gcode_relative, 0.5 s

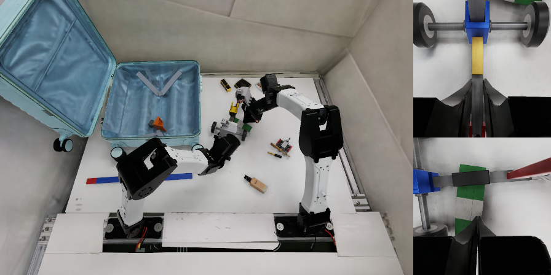R 450 -132 39, 15 65 -74, 92 -36 -13, 0. L 326 -33 27, 80 -26 -54, -33 -94 -3, 14. Camera -115 39 850, 51 0 -86, -1 -100 -1

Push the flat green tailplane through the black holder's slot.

T1 G91 G1 X-2.7 Y-13.3 Z-2.1 A-2.0 B1.9 C-2.3 S0.0
T2 G91 G1 X0.0 Y0.0 Z0.0 A0.0 B0.0 C0.0 S0.0
